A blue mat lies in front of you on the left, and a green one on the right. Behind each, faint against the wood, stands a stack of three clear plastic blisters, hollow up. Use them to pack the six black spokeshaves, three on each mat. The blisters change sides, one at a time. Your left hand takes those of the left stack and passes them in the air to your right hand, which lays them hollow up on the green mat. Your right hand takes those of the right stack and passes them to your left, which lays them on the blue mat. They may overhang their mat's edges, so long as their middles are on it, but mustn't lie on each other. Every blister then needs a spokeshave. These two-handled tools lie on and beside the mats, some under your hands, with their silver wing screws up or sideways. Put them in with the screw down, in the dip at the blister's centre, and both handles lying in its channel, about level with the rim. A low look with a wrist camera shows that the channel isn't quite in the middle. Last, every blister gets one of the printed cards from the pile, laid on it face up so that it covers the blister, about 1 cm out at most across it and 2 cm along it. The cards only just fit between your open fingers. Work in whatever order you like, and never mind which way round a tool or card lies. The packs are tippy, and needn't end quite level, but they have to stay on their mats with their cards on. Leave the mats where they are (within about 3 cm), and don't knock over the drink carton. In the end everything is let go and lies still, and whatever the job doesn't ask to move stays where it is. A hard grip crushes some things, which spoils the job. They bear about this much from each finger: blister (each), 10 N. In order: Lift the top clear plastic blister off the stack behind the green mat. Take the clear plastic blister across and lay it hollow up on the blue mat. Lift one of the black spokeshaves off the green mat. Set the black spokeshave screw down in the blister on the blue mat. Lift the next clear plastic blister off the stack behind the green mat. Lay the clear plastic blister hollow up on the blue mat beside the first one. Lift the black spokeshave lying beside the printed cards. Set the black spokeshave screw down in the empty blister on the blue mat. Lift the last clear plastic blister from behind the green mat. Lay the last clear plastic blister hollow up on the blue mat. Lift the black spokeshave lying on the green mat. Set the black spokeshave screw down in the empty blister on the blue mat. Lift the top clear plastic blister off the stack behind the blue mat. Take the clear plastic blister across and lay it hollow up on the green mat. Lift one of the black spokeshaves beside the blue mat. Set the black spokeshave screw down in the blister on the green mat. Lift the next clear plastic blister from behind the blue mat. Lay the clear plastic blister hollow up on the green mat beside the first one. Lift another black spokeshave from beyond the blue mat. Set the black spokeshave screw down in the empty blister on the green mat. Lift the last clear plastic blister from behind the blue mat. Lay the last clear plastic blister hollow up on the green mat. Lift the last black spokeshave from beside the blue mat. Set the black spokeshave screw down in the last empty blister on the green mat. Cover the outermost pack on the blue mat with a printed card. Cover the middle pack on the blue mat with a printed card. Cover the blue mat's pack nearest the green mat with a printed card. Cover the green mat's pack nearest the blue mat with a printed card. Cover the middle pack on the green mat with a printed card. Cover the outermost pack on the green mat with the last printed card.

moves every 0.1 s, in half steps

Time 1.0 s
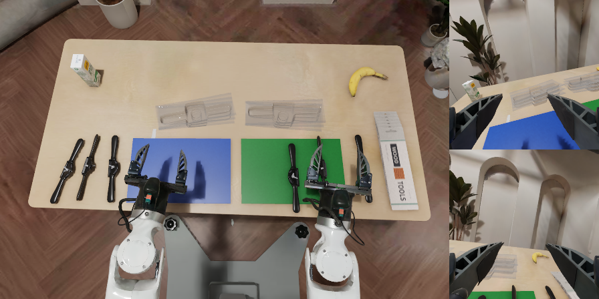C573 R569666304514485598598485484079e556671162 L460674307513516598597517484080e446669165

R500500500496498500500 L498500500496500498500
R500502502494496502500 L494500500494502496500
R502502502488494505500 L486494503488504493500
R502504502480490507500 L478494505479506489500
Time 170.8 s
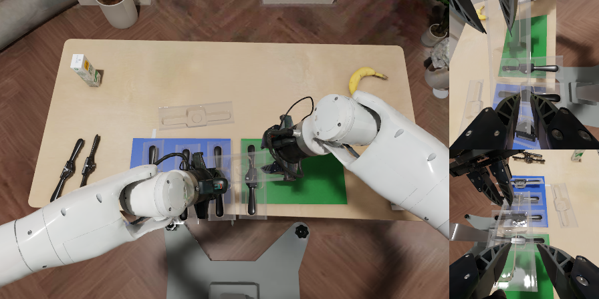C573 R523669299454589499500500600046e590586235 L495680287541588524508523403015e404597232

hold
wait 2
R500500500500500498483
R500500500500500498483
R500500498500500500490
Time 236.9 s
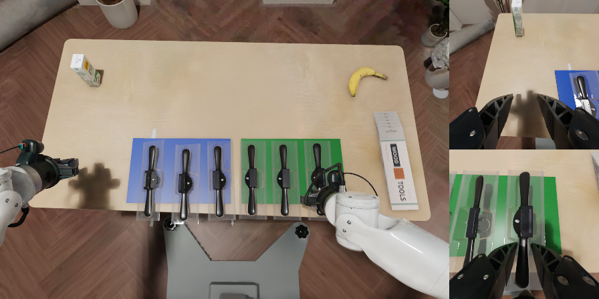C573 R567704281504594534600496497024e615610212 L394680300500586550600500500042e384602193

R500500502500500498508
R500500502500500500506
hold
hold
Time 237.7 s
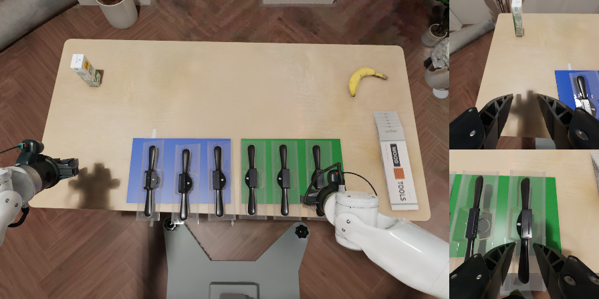C573 R567704282505594534600496497032e615610212 L394680300500586550600500500042e384602193

R500474500
R498480502
R498490502
hold
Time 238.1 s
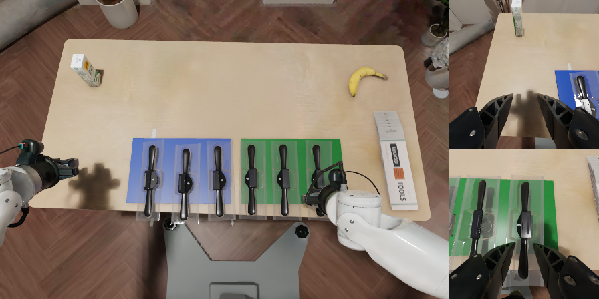C573 R567701282505594534600496497032e615609211 L394680300500586550600500500042e384602193

hold
R500490498500500500540
R500484496500500500540
R512464499502500500534
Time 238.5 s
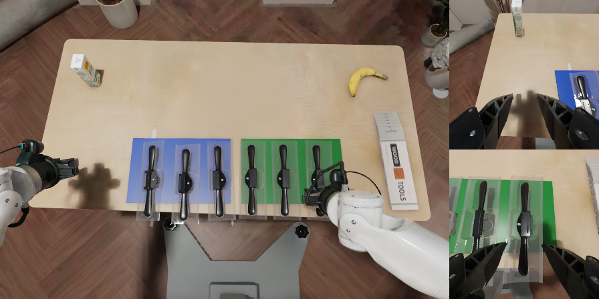C573 R567699281505594534600496497069e616608210 L394680300500586550600500500042e384602193

R524448502504500500515
R547432515506500500506
R564424522506498500500
R574430529508500501500
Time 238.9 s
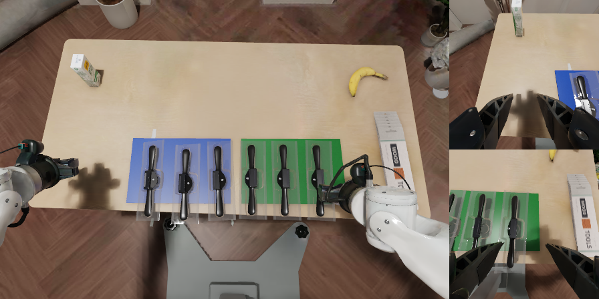C573 R577686283504593536600496499079e620604203 L394680300500586550600500500042e384602193

R576442533508502501500
R574470527506502500500
R566490524506500500500
R557510514504500500500
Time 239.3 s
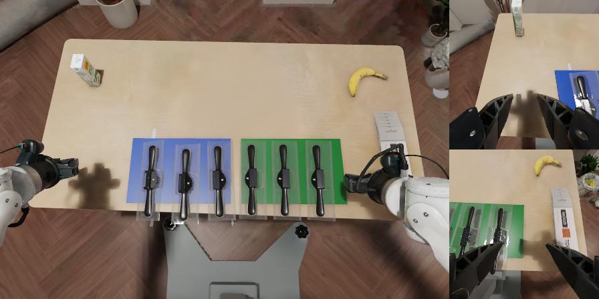C573 R590681289504591541600496500079e622602197 L394680300500586550600500500042e384602193

R555522513504502500500
R553532509502500500500
R555534507502500500500
R555532507
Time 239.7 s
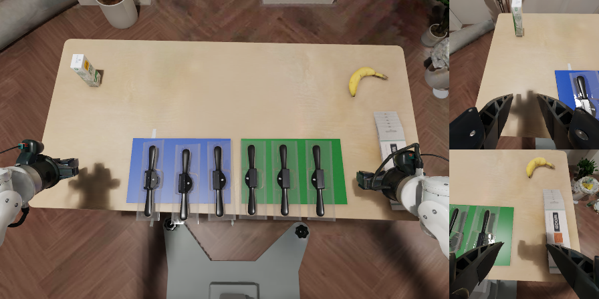C573 R600686292503590544600496500079e623603195 L394680300500586550600500500042e384602193

R555532507502502500500
R553532509504500500500
R553534507
R555532509502502500500
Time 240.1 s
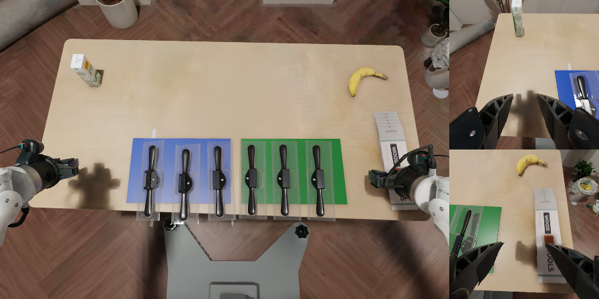C573 R611691294503589546600496500079e623604195 L394680300500586550600500500042e384602193

R551530511
R549532509502500500500
R543530509
R530522502500500500500
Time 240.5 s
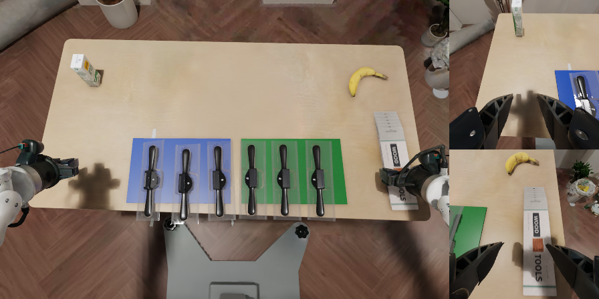C573 R620696297503588548600497500079e622605196 L394680300500586550600500500042e384602193

R522518505e498514502
R522518505502498500500
R520520501
R512514499
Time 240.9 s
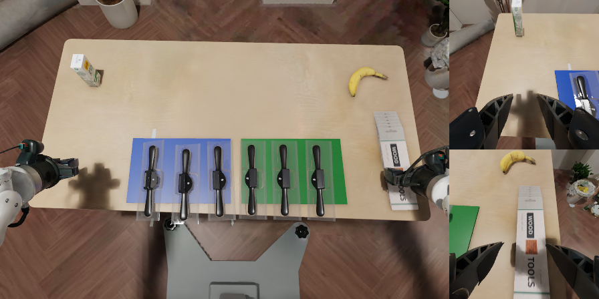C573 R624698298503587549600497501079e622607197 L394680300500586550600500500042e384602193

R508508501
R508510501
R510510501
R508510501
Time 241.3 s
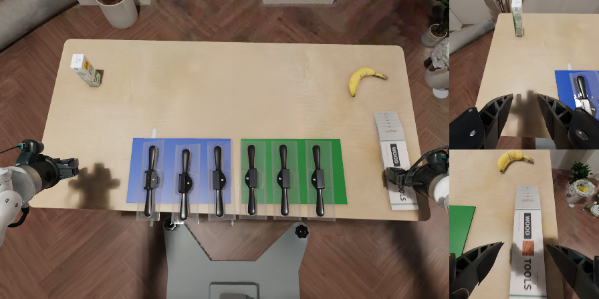C573 R626699298503587549600497501079e622608198 L394680300500586550600500500042e384602193

R506510502502500500500
R506510500
R508510497
R506506500
